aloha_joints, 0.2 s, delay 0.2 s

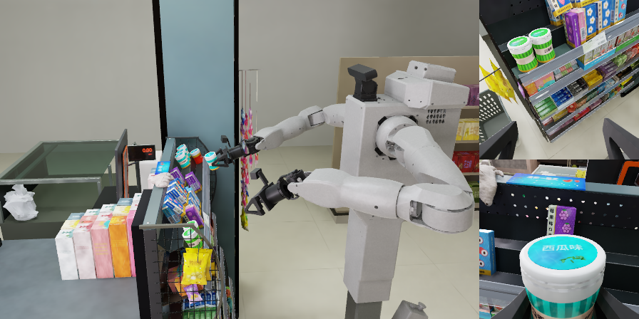R joints -31 -75 47 111 -79 -9 -26, 658 -374 145, 94 9 -32, 11 -99 4, 47. L joints 70 79 -78 -124 91 32 -9, 558 218 198, 62 -51 -60, -60 -80 6, 73. Torso joints -63. Base. Camera 762 1517 846, -11 -93 -34, -99 12 0
[1.222, 1.382, -1.353, -2.156, 1.593, 0.563, -0.149, 0.82, -0.537, -1.310, 0.812, 1.934, -1.371, -0.160, -0.449, 0.53, -0.063, 0.000, 0.000, 0.000]

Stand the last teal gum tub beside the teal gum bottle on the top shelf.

[1.240, 1.587, -1.429, -2.178, 1.509, 0.474, -0.048, 0.83, -0.530, -1.361, 0.789, 1.886, -1.458, -0.180, -0.450, 0.45, -0.063, 0.000, 0.000, 0.000]
